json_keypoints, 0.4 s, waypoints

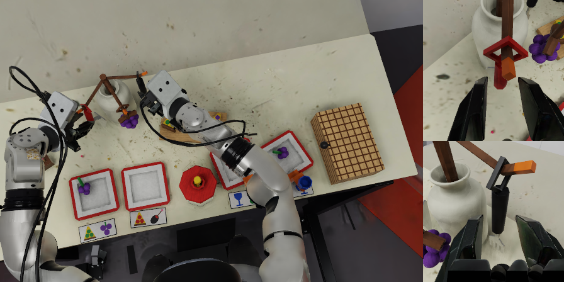R 453 42 123, 73 58 -37, 62 -78 0, 31. L 404 183 131, 51 -51 -69, -70 -71 1, 27. Camera 68 -26 935, 28 -6 -96, -20 -98 0
{"right": {"points": [366.2, -27.1, 167.5, 437.4, 62.4, 123.1, 469.2, 22.5, 122.9]}, "left": {"points": [342.2, 244.0, 213.7, 387.2, 166.0, 131.0, 420.2, 199.6, 130.7]}}

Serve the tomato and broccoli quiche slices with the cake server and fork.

{"right": {"points": [380.9, -16.0, 155.9, 450.8, 74.9, 112.3, 483.1, 35.9, 112.2]}, "left": {"points": [356.1, 237.6, 197.7, 397.8, 158.3, 114.1, 433.6, 192.8, 114.1]}}
